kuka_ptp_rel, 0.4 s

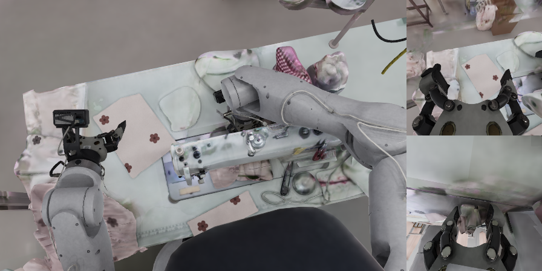R joints -7 -67 -16 -68 11 34 76, 390 -146 11, -27 -5 -96, 21 -98 0, 63. L joints 88 -84 -93 -127 77 -8 -63, 462 237 198, 82 -14 -55, -17 -98 -1, 121. Camera 211 25 1006, 20 -4 -98, -22 -98 0

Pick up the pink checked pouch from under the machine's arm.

R: PTP_REL {A1 0.04, A2 -0.25, A3 -0.09, A4 0.06, A5 -0.12, A6 0.20, A7 0.14}
R: GRIP(8.7)
